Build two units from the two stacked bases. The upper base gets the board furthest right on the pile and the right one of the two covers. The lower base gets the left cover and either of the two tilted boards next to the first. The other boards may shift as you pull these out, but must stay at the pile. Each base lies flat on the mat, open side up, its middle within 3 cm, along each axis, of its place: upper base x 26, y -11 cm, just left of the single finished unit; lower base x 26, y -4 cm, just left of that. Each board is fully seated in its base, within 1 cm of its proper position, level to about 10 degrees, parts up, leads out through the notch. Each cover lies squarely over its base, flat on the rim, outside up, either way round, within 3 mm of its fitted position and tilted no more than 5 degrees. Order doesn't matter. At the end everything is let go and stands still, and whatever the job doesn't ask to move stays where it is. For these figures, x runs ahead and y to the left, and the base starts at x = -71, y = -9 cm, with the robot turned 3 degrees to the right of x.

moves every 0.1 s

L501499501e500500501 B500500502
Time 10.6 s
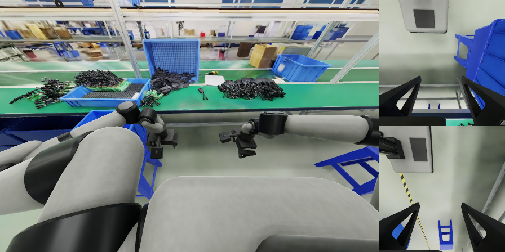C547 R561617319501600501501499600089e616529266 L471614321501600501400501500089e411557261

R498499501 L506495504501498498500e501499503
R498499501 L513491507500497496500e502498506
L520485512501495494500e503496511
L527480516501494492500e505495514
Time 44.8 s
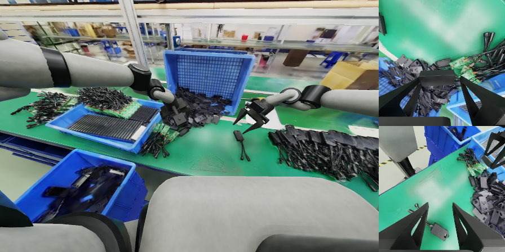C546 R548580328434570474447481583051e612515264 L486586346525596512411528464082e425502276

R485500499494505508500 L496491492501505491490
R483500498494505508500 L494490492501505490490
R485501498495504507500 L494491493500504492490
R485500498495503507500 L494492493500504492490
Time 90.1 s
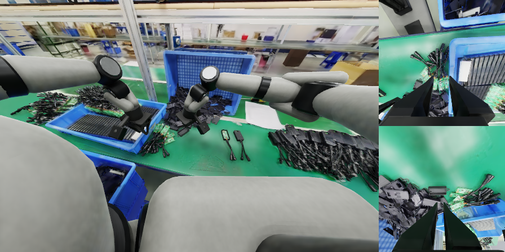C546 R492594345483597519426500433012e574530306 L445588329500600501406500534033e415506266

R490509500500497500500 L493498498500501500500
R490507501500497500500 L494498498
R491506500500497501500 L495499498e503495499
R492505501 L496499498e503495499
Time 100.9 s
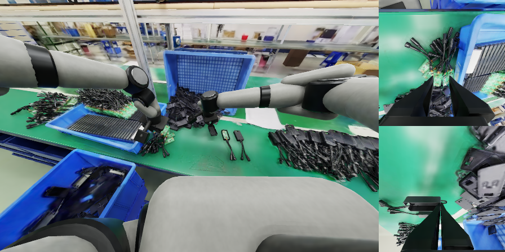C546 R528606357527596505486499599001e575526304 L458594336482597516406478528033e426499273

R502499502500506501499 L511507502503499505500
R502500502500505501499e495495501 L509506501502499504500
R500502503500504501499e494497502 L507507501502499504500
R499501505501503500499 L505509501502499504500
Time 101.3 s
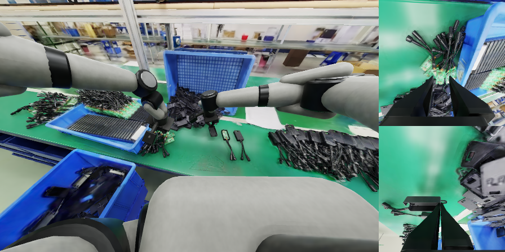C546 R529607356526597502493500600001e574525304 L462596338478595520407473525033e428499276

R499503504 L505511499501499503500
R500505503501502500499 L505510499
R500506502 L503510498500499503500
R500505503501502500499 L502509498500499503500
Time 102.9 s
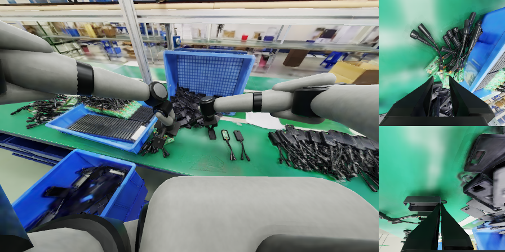C546 R530614356526597500497500600001e573531305 L467603339474594522408469523033e430502282

R499504504 L496507498
R499503503 L496507498
R499501503 L496505498
R499499504 L495504498
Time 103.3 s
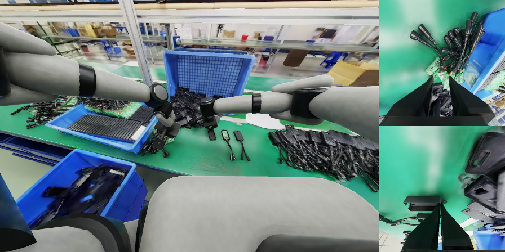C546 R530615356526597500497500600001e573532305 L467604338474594522408469524033e430503282

R499499504 L496503498
R499499504 L496503498
R499499502 L496503498
R500500502 L497501500
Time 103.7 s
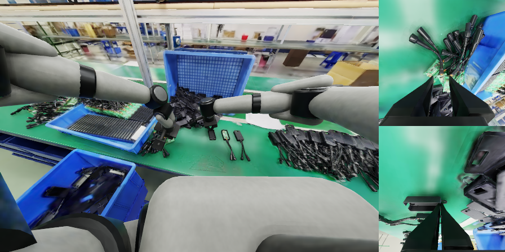C546 R530615357526596501497500600001e573532305 L466605338473594521408468523033e430503283

hold
hold
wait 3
R500500500500500500514 L499506501499500501493
R501500501500500500512 L498512502497500502493
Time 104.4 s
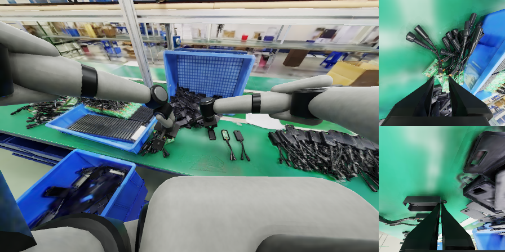C546 R530615357526596502497499600007e573532305 L465606339472594521408467523028e431503283

R500500500500500500510 L499513502496500502500
R498495498 L500511499497501501500
R496489498 L499509499
R495484499 L499508500498501500500
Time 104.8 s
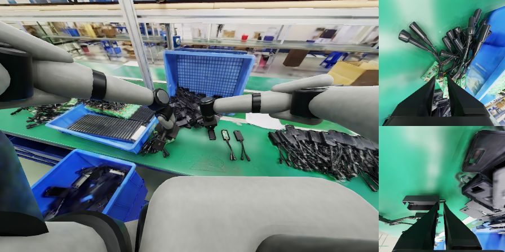C546 R530614358527596502497499600012e573531305 L464610340470594519409466524026e432506286

R494481499 L499508500
R496483502499496500536 L499508499
R499484505499492501536 L500509500
R501483507499490501523 L499509500
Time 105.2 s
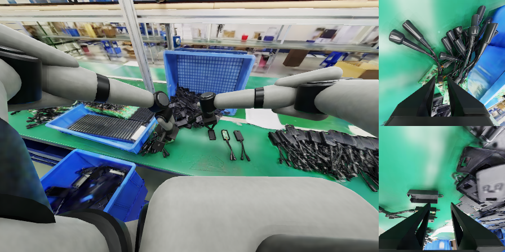C546 R528609359526597503489500599045e573527305 L463613340470594518409466525026e432508287

R504488505500495501505 L500506499
R504491507500493501500 L501503499
R504493509499487502500 L501502499
R506493511499488501500 L501502499
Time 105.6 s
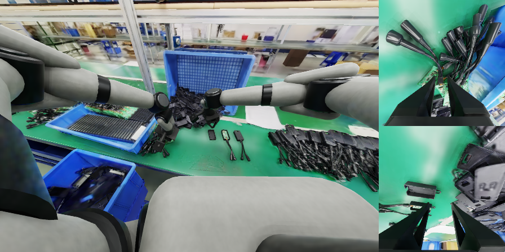C546 R530607361523597504476502597047e577525303 L463614340470594518409466525026e432508288

R508491514501488501500 L501502499
R507492514500486501500 L501502499
R508492513500489501500 L501502499
R510491514501489501500 L501502499
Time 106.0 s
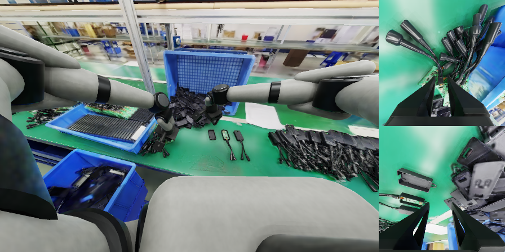C546 R532606365520598507458502591047e580524302 L463614340470594518409466525026e432508288

R508491515501486501500 L501502498
R508492514501489501500 L501502498
R509492514500489501500 L501502499
R508493514500487501500 L501502499
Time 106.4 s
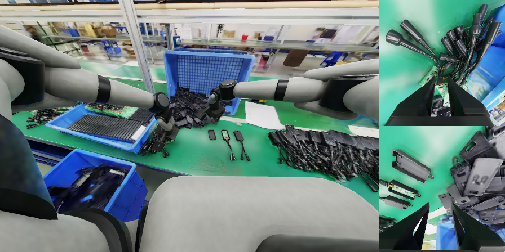C546 R534604370517598510442502581047e582523300 L463614340470594518409466525026e432508288

R508493514500489501500 L501502498
R508495511500490501500 L501502498
R506496509500490501500 L501502499
R506496509500491501500 L501502498
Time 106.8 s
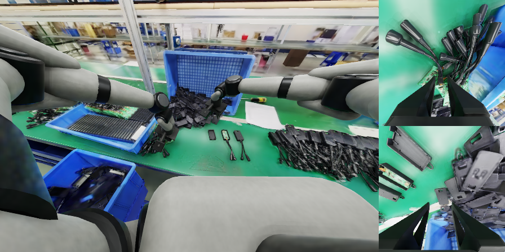C546 R537602374514598511430502571047e583523300 L463614340470594518409466525026e432508288

R506496509500492501500 L501502498
R504497506500495501500 L501502499
R504498505500496501500 L501502499
R504498506500494501500 L501502498
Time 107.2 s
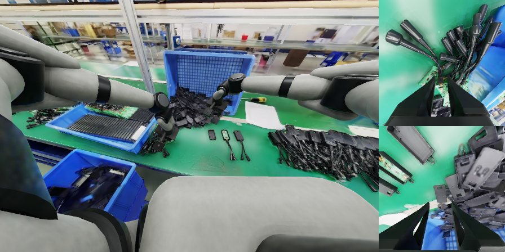C546 R538602376511599512424501565047e583523300 L463614340470594518409466525026e432508288

R504498507500494500500 L501502498
R503498506500494500500 L501502498
R501498505500494501500 L501502499
R499497504500496501500 L501502499
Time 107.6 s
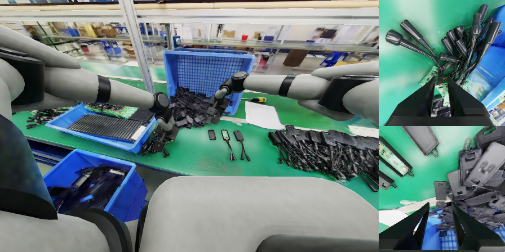C546 R540602378510599512419501559047e583524301 L463614340470594518409466525026e432508288

R500500503 L501502498
R499502502 L501502498
R498503501 L501502499
R499503501501499500500 L501502499
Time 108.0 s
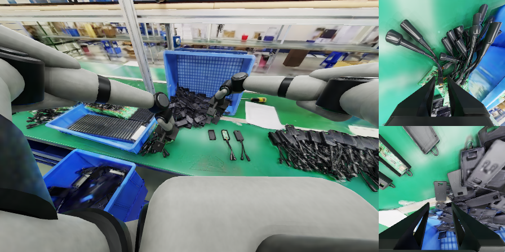C546 R540603379510599512419501558047e583525301 L463614340470594518409466525026e432508288

R499503502 L501502498
R499503501500499500500 L501502498
R499504501 L501502499
R500504501500499500500 L501502499
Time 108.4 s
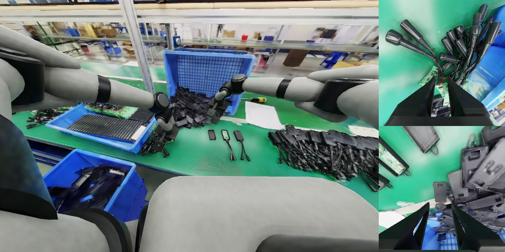C546 R541605379510599512418501558047e582526301 L463614340470594518409466525026e432508288

R499502501 L501502498
L501502498
R499499501 L501502499
L501502499
L501502498
L501502498
L501502499
L501502498
L501502498
L501502498
L501502499
L501502498
L501502498499500500489
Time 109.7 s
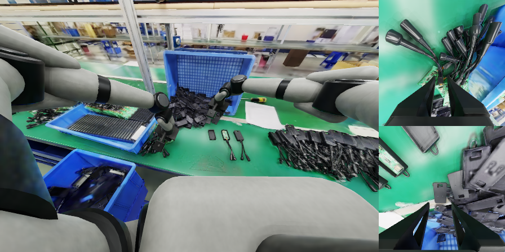C546 R541606379510599513418501557047e582526301 L463614340471594518409467525023e432508288

L501503499499500500489
L501502499499500500494
L499501499
L500501499500500500486
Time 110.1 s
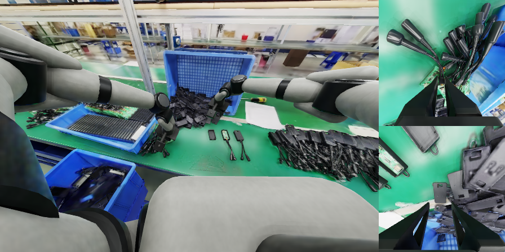C546 R540606379510599513418501557047e582526302 L464614340471594518409467525013e432509288

L500501499500500500486
L500501499500500500489
L500501499500500500490
L499501499500500500490
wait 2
R501505500500499501500 L501500498500500498490
R502511501499499501500 L501499498500501495490
